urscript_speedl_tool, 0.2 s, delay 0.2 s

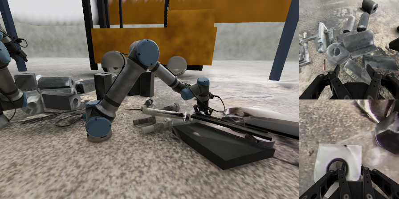R 408 471 949, 23 94 26, 74 0 -68, 48. L -1091 93 1233, 5 87 48, 99 1 -13, 88. Camera 509, 0 33 94, 100 -1 0

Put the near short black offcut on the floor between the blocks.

speedl(in_tool([0.030, 0.005, -0.050, 0.00, 0.00, 0.00]), a=5) # right
rq_move(230) # right
speedl(in_tool([0.000, 0.000, 0.000, 0.00, 0.00, 0.00]), a=5) # left
rq_move(0) # left
